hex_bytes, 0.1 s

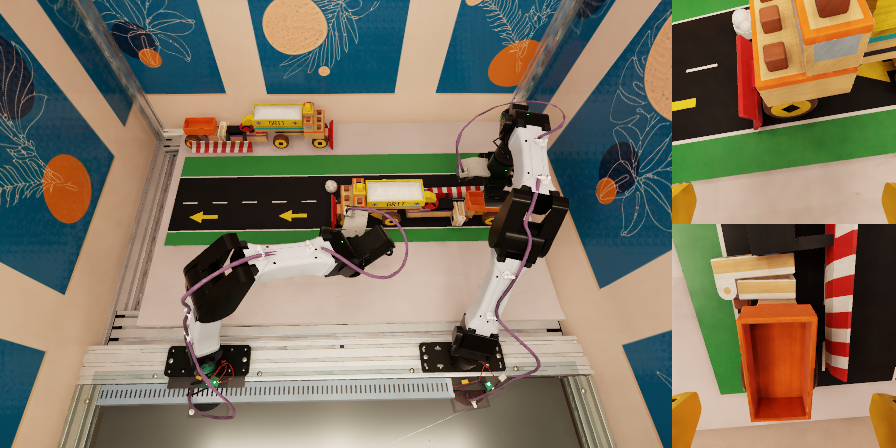R 399 808 579, 0 100 5, 5 -5 100, 86. L 27 847 454, -2 67 74, 98 14 -10, 92. Camera 943, 0 87 50, 100 0 0

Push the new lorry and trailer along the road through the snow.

8008008008008017F01487FC81283880181E7E5000
